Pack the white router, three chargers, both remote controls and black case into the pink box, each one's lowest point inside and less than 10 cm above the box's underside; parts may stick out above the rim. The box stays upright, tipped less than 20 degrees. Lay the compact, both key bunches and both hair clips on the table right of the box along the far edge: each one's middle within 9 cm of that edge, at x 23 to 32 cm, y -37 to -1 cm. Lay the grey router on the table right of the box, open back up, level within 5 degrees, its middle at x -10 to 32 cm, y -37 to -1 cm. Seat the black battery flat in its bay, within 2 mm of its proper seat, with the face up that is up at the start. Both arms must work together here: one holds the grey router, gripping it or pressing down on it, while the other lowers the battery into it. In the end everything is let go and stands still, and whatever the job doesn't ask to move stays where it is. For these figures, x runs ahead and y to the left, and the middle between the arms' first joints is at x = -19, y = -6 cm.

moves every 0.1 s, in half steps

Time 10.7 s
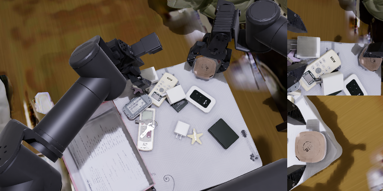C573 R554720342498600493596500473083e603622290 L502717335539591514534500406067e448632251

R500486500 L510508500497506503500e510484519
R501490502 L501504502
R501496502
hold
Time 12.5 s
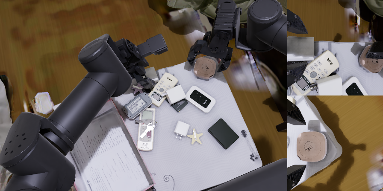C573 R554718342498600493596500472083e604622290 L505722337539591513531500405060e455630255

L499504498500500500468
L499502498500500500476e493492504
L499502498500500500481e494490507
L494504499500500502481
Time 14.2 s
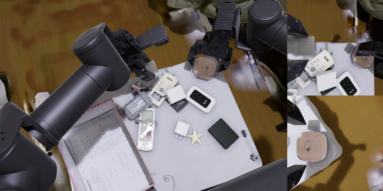C573 R554718342498600493596500472083e604622290 L505710337539591513531500405051e447626255

hold
L492484475500498500490
L483468453
L479460441500498500490
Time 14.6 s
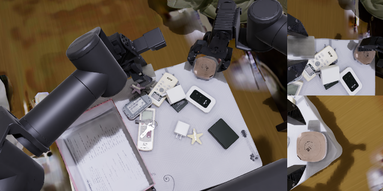C573 R554718342498600493596500472083e604622290 L502706331538592513533500405051e441626252

L483458440500496498490
L485458441
L492476463
L490478463500498500490
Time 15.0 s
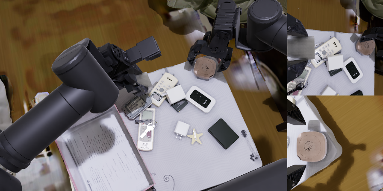C573 R554718342498600493596500472083e604622290 L499699321538591514534500406051e432627245

L484474447
L478470437
L487480460500498498490
L487486458
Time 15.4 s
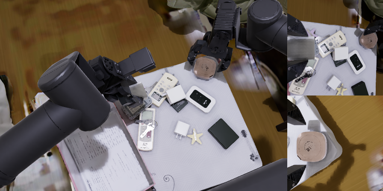C573 R554718342498600493596500472083e604622290 L495694311538591515536500407051e425627239

L483484442500496500490
L476484430
L488488456
R495494485500494500500 L486496455500498498490
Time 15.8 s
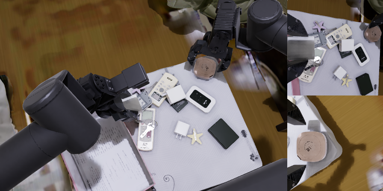C573 R554718342499600493596500473083e604622290 L491692301537592516538501407051e419627231

R493490470502488500500e526490496 L481496442
R491488461501484502500e530488493 L475500426498496500490
R496494472500488500500 L486500454
R493498468500484500492 L486500454
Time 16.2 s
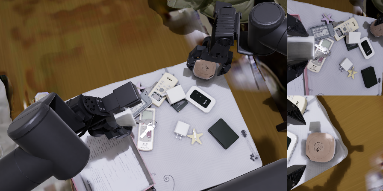C573 R552716337498600494598501481083e609620289 L487691290537592516539500408051e414627221

R491504453500476500492 L481498442500498498490
R491504444500474500493 L476502428498496500490
R494504464500484500500 L487502452
R492504463500482500489 L486502454
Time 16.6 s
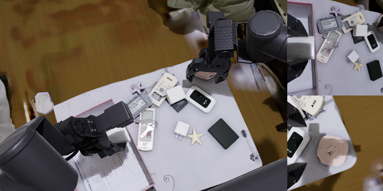C573 R551716329499600495600501495075e611620288 L483691279537592516541500409051e410625210

R492504455502476500490 L479502443500496498490
R489504444500472500492 L476506428
R493504461500482500500 L485506451e480474454
R492502463500484500489 L488518454500498500490e483472459
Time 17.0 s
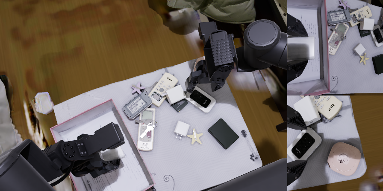C573 R549716322500600496600501510066e613620286 L479693269537591518543500410051e406620199

R492502455502478500489 L481528450
R489504444500472500492 L479536431496498499490
R493504461500482500500 L486524454
R494504464500484500500 L491536467498496500490
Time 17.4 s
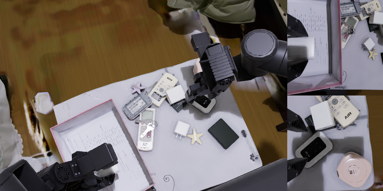C573 R548716314500600497597501524057e615620285 L476698259537591518544500410051e404614190

R492502455500478500500 L491552471
R489504442500472502500 L486568457
R492504463500482502500 L491546467
R493504459500482500500 L494548474498496500490
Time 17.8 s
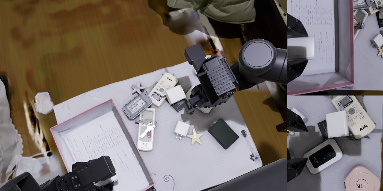C573 R546716306500600498593501537057e616621284 L474708254536591519546501411051e404613186

R490504448502474500500 L494560480
R489506442500474500500 L494564472
R488512438500470500500 L499552479
R486514429502464500500 L497546485
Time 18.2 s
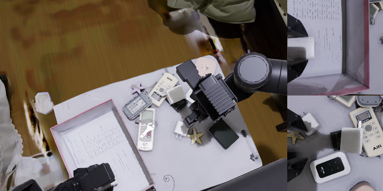C573 R544717297500600500584500555057e616622283 L472719251536591520547501412051e405615184

R487512443500474502500 L499530487
R489510450498478501500 L500512492498500500514
R490512454500476500500 L502502499500500500511
R490510456500482500500 L502500500500500500509
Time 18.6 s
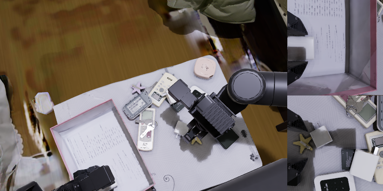C573 R542719288500600500574500567057e615624283 L472721250536591519547500412059e405616184

R495506476500492500500
R500502492
R499500496 L499488498
R499500496 L497476497
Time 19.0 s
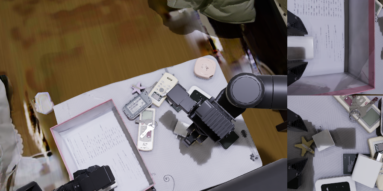C573 R542719286500600501573500569057e614624282 L472719250536591519547500412060e405616184

R499502496 L494482499
R499502496 L494484499
R499500496 L495484497
L494484499
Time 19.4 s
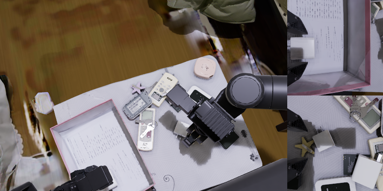C573 R542719286500600500572500569057e614624282 L472716249536591519547500412060e404613184

L497486497
L495486497
L495484497
L494486499
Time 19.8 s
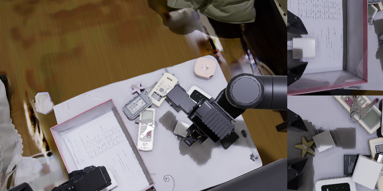C573 R542719286500600500572500569057e614624282 L471713249536591519547500412060e403610183

L498494500
hold
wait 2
R500512500500502500500
R502526500500506500500
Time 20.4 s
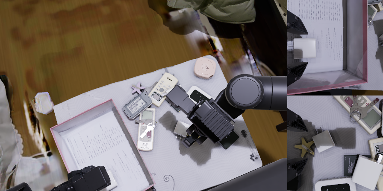C573 R542720286500600500572500569057e614625282 L471713249536591519547500412060e403610183

R502530500498506500500
R502526500498506500500
R501520504
R501518502
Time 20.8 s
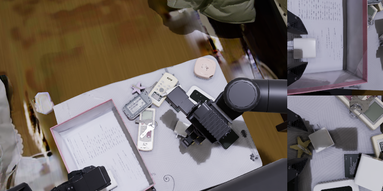C573 R542726286500600500575500566057e613626281 L471713249536591519547500412060e403610183

R501514502500504500500
R500510500
R500506500500502500477
R500504502500500500477
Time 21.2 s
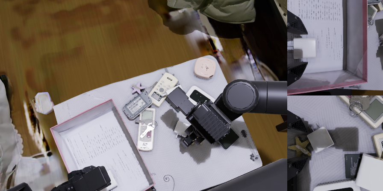C573 R542727286500600499576500565046e613627281 L471713249536591519547500412060e403610183

R501502502502500500462
R501502502502500500474
R500502502500502500482
R501502502500502500482
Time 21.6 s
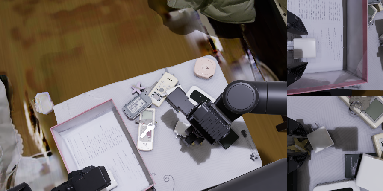C573 R542727286500600500576500565032e613627281 L471713249536591519547500412060e403610183

R501486502500500500482
R501470502
R497446503
R496432507
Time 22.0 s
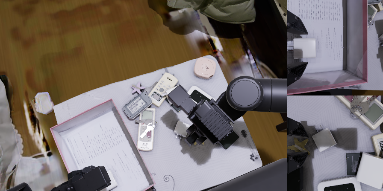C573 R542720285501600499576500565032e615625281 L471713249536591519547500412060e403610183

R496430507
R498434508
R497460505
R496486507
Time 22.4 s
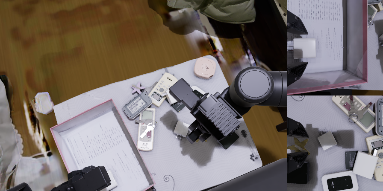C573 R542711285500600500576500566032e617621283 L471713249536591519547500412060e403610183

R499498504
R499498504
R499498504
R499498504
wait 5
R499498522500516500490
R497498547500532500490
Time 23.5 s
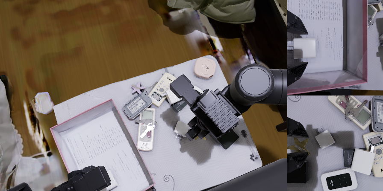C573 R541710289500600500580501560032e617621283 L471713249536591519547500412060e403610184

R496500559502536500490 L508488527
R497502555500534500490 L516476551
R497502536500524500490 L517472556
R497500536500526498490 L515472557500486500500
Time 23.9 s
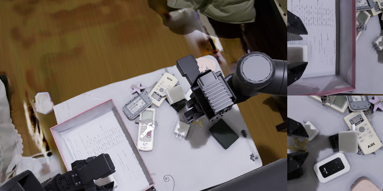C573 R541710299500600500591500541032e617621283 L474709256536592518549499413060e405616187

R494500542500530500490e491494510 L518472564498474501500
R495502536500524500490e493490513 L519472558502480500500
R497500538500524500490 L517472556500476500500
R495500546500530500490 L516472561496466501500
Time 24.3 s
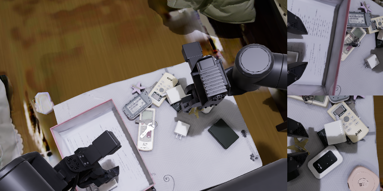C573 R540710305500600500597500525032e615620285 L476706265531593521561498421060e411627193

R495500538500524500490 L518476554500476500500
R495500538500524500490 L516478551500476500500
R496500544500530500490 L515478557496468501500
R495500536500524500490 L510474562498472501500e509502584
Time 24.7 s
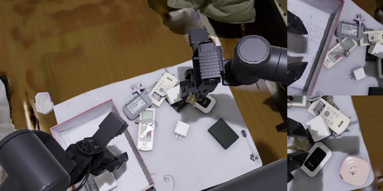C573 R540710315500600500600500503032e613621286 L481702274527593525575496434060e419637203

R495500536500524500490 L509470572497466503500e522508590
R493500546500530500490e482494516 L515470584495460503500e538516589
R495500536500522500490e486490517 L515478567496468501500e524506570
R495500538500522498490 L517482568494466501500e517494568
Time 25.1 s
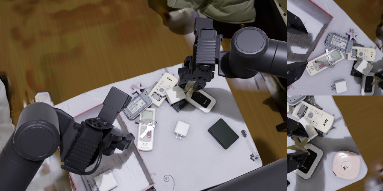C573 R539710323500600500599500485032e610620288 L484697286520594528588496452060e424638216

R496502544500530500490 L516488572493464502500
R495500536500524500490 L511494548495476503500
R495500536500524500490 L513496548498476501496
R492500543500530500490 L516498561496468501500e513484550
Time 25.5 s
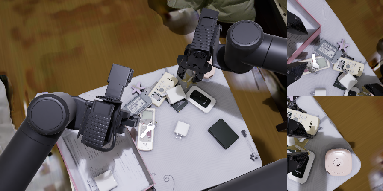C573 R538710331500600500594500466032e607621289 L487696297513595528596495472059e428638226

R494498535500524500490e480492514 L517498547496476501500e503478546
R494504535500524500490e478492515 L511498550497476503500
R497512547500530500490 L517502560495468503500
R496512534500522500490 L517500547498476501500
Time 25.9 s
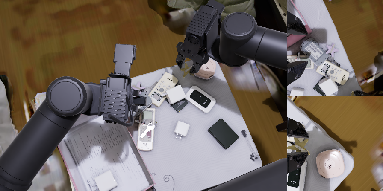C573 R538711339500600500587500450032e602621291 L490695307507596527599496490057e432636234

R495524519500524500490 L515506547498476501500e519484542
R494540517500530500490 L517512560495468503500e527480552
R496536507498522500490 L514508546497478503500
R499540498498524500490 L513522540496476501500
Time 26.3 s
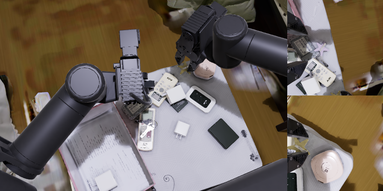C573 R537717343500600501575500434032e597624291 L494697317501597526599497510057e438634243

R499550498500532500490 L509540547495466503500
R498542491498522500490 L510530535496476501500e525486533
R496532491498510501490 L506542518496476501500e515488522
R499530498500506502490 L493560521497466505500
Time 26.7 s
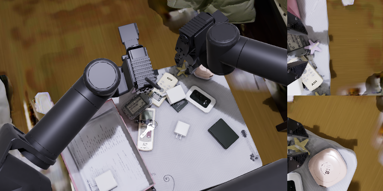C573 R537725344500600501566501425032e593627290 L495705324495597523595498530057e444634247

R501524494 L502550509495476503500
R499512494498502500518 L502546499496480501500
R497504495498500500518 L495548503498476501500e517502506
R497502495500500500516 L499542498496482501500e510496509
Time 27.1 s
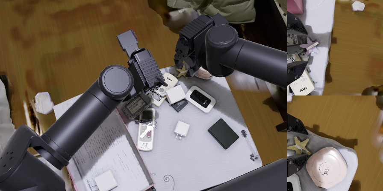C573 R537727343500600500565500424045e592628289 L496715324491598518589499545057e449636248

R499500498500500500507 L496518501500494502500
Re501492506 L497502505
R500490498e506488508 L497500503
R501476502 L496500501e489486510
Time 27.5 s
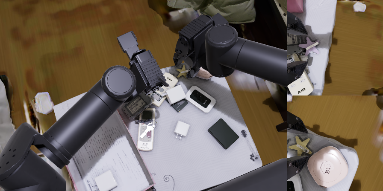C573 R537726343500600500565500424049e593627290 L496716324491598518589500547057e450635249

R498480500 L496500501e488482514
R498482500 L493498504
R498482500
R498480501
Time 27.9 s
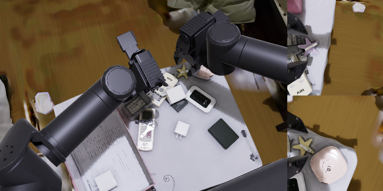C573 R537722343500600500565500424049e595626290 L496716325490598519589500547057e448633250

R498482500
R498484500 Le490482514
R498484500 Le490480516
R498484500 L495498503
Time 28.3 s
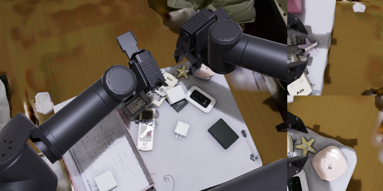C573 R537719343500600500565500424049e596625291 L496716325490598519588500547057e447631251

R498490501
R498496500
hold
hold
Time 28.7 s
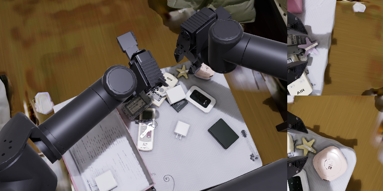C573 R537718343500600500565500424049e596625291 L496716324490598519588500547057e447631252

hold
hold
hold
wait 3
L495512503500502500500
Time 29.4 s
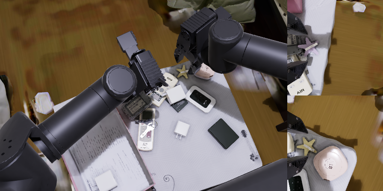C573 R537718343500600500565500424049e596625291 L496716325491598519589499546057e447631252

L492526508500506500500
L487532509498506501500
L491528510500506502500
L494524507
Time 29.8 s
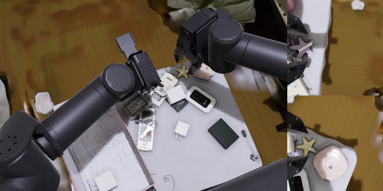C573 R537718343500600500565500424049e596625291 L494722327491598519590500543057e449630253

L495524503
L498520501
L500518502
L500514500
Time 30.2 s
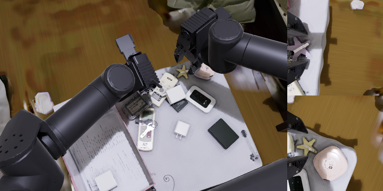C573 R537718343500600500565500424049e596625291 L493725328491598519590500543057e451630254

L500512498
L500508498498502500475
L503506497498502500475e502494507
L502502499500502500461
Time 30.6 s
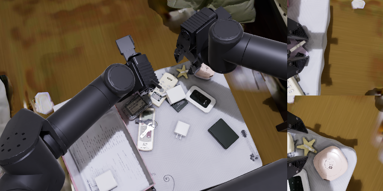C573 R537718343500600500565500424049e596625291 L494727327492598519591500542036e451630254

L500500502500502502473
L500502500500500502480
L500502500500500500480
L500486498500500500480
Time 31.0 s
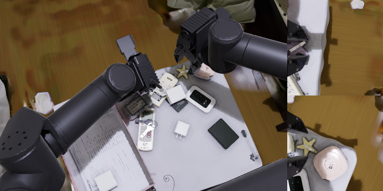C573 R537718343500600500565500424049e596625291 L493726327491598519591500542033e451629255

L500472498
L501452502
L499440504
L501436506
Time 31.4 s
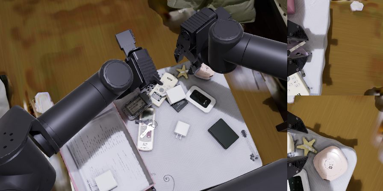C573 R537718343500600500565500424049e596625291 L494719327491598518591501542033e448628254

L501438506
L501462504
L499486504
hold
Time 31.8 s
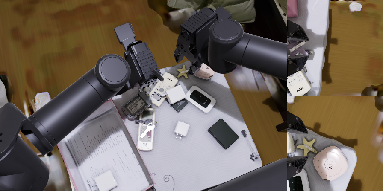C573 R537718343500600500565500424049e596625291 L494711327491598519591500542033e444626254

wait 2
L477504503500508500490
L455506508500516500490
L444528509500522502490
L454550510500528502490
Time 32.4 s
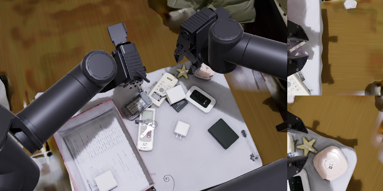C573 R537718343500600500565500424049e596625291 L487715329495598520596499529033e442624255

L473560502500526502490
L487558501500522502490
L500544498500512502490
L499532498
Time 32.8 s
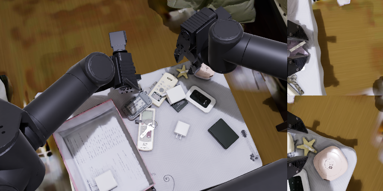C573 R537718343500600500565500424049e596625291 L484725329496598520598500518033e444623257

L500518498500502500516
L501508496500502500516
L500500498500500500514
L500500500500500500506
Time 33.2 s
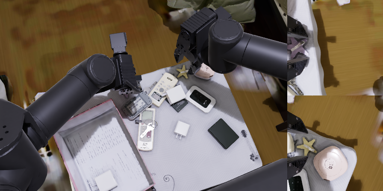C573 R537718343500600500565500424049e596625291 L484726329496598521598500517047e445624257

L500488500
L500476500
L501458502
L501448502
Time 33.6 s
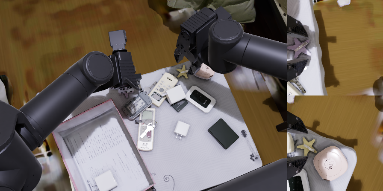C573 R537718343500600500565500424049e596625291 L484722328496598520598500518048e443623256

L515444499502504500500
L524444495502508500500
L539464493506522499500
L539482493508534502500
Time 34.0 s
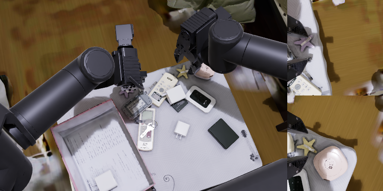C573 R537718343500600500565500424049e596625291 L489712327498597523600501507048e439620256

L541496485507540504507
L540498487510540502507e502500500
L542498487510542502509e502500500
L543500484508540502506
